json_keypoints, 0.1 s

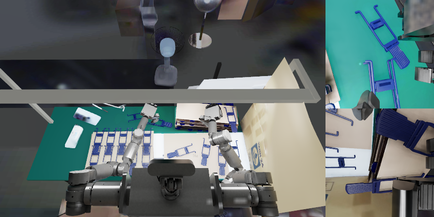R 542 -322 204, -5 -37 -93, -84 52 -16, 103, tips -59 -37 150, -93 -155 147, -68 -174 144, -6 -90 64. L 629 133 93, -12 5 -99, 98 17 -11, 76, tips -58 70 137, -73 153 129, -53 183 130, -11 105 33. Camera -133 18 1370, 55 2 -84, 1 -100 -1
{"right": {"points": [547.8, -277.2, 315.2, 593.6, -353.9, 214.1, 490.2, -289.7, 193.7], "thumb": [-59.1, -37.3, 149.9], "index": [-92.7, -155.1, 147.3], "middle": [-68.1, -174.3, 144.3], "ring": [-5.7, -90.0, 63.8]}, "left": {"points": [643.3, 127.0, 212.2, 676.5, 141.1, 88.0, 582.3, 125.1, 98.3], "thumb": [-58.0, 70.4, 137.1], "index": [-72.7, 153.0, 129.3], "middle": [-52.6, 182.8, 129.9], "ring": [-10.8, 105.0, 33.3]}}

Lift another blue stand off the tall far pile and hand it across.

{"right": {"points": [548.7, -276.2, 300.8, 594.7, -353.6, 200.1, 490.9, -289.4, 179.5], "thumb": [-58.9, -37.5, 149.9], "index": [-92.2, -154.3, 147.3], "ring": [-5.7, -90.0, 63.9]}, "left": {"points": [644.3, 126.0, 214.6, 679.2, 140.7, 90.2, 581.3, 123.9, 100.9], "thumb": [-57.9, 70.9, 136.8], "index": [-72.6, 152.9, 129.2], "middle": [-52.6, 182.7, 129.9]}}
